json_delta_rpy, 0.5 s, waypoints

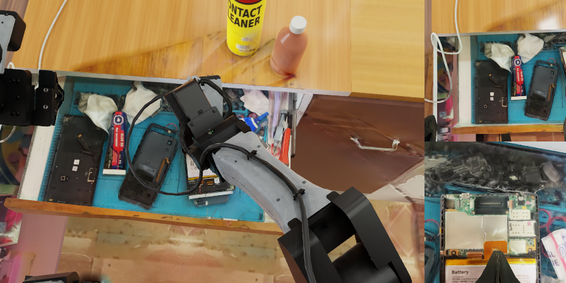R 351 15 57, 48 9 -87, 20 -98 1, 0. L 282 261 306, 46 -2 -89, -1 -100 1, 98. Camera 61 -23 823, 32 3 -95, 9 -100 0

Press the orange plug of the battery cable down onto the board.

{"right": {"position": {"x": 6.7, "y": 2.2, "z": -16.6}, "rotation": {"roll": 0.4, "pitch": -0.5, "yaw": 0.5}}}
